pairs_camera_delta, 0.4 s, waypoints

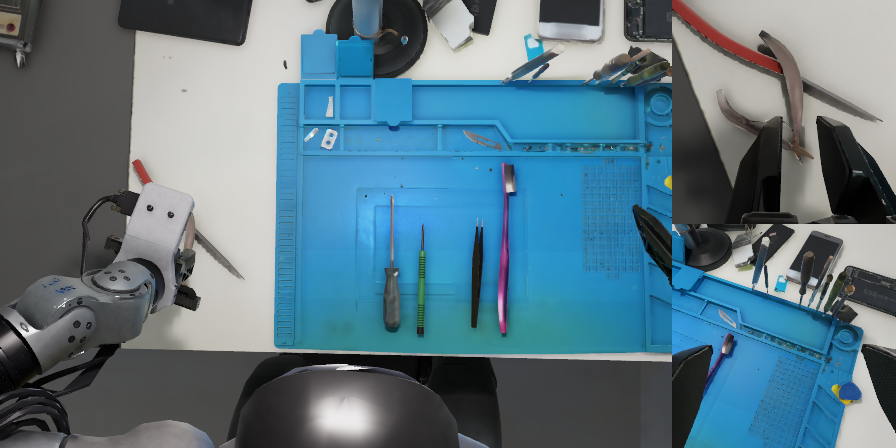R 302 -23 660, -30 -69 66, 93 -36 4, 82. L -167 32 821, 15 -23 96, 95 32 -7, 20. Camera 865, -3 -8 -100

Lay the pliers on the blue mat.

R: position x=+0 y=+0 z=+0 rotation rx=+0.0 ry=+0.1 rz=+0.0 grip=+1 | L: position x=+5 y=-6 z=+32 rotation rx=-3.6 ry=-1.7 rz=-4.1 grip=+1
